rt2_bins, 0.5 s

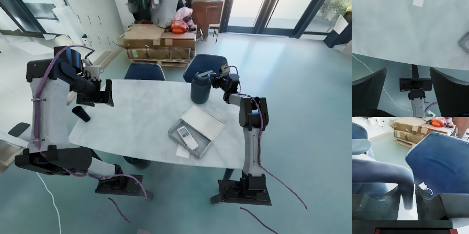R 682 -205 133, 88 48 -1, 48 -88 3, 27. L 273 359 317, 48 3 -88, 3 -100 -1, 87. Camera -97 -16 744, 58 7 -81, 6 -100 -4

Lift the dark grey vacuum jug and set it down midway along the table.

0 128 127 133 128 128 128 255 128 128 128 128 128 128 0
